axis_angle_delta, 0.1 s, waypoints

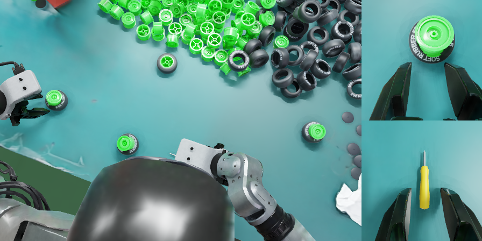R 169 -10 13, 9 56 -83, 99 -16 0, 30. L 230 351 24, 28 -37 -88, -79 -62 1, 35. Camera 99 -1 723, 21 4 -98, 18 -98 0

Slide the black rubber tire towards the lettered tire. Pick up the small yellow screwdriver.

right position: 0.0 0.2 -0.6; rotation: 0.86 0.36 0.36 1.2; gripper: 2.9
left position: 0.3 -0.7 -0.6; rotation: 0.58 0.72 -0.39 0.8; gripper: 3.4
